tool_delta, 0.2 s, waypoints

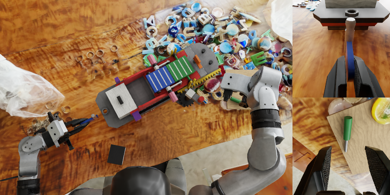R 298 762 174, 6 100 -2, 36 0 93, 42. L -189 802 108, 84 28 47, 48 2 -87, 7. Camera 846, 0 97 23, 100 0 0

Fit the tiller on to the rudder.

R500500500500500500501 L495505503499500499493
